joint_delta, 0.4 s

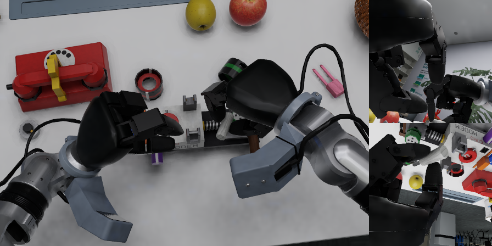R joints -27 -46 38 -18 -31 9 14, 282 -54 139, 6 24 -97, 63 74 22, 13, tips 5 74 125, 4 94 121, -41 42 60. L joints -32 46 -52 24 42 -50 75, 250 29 183, 18 -92 -35, -9 34 -94, 28, tips 5 -65 119, 1 -107 125, -40 -49 61. Camera 54 30 776, 34 -3 -94, -8 -100 0

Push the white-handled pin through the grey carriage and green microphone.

R477564498447455581566487i500500500 L496493509518511484509506t500500500i500501500m500500500
